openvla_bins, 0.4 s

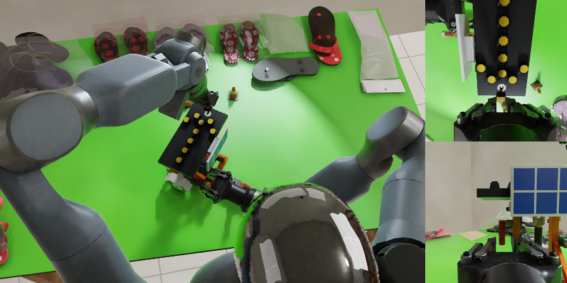R -68 80 1157, -89 -41 20, 45 -80 40, 25. L -13 -92 1101, 18 18 97, -89 -38 24, 16. Camera 1206, 0 -44 -90

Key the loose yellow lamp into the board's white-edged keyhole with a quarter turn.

128 128 128 128 128 128 62 128 129 130 128 128 128 0
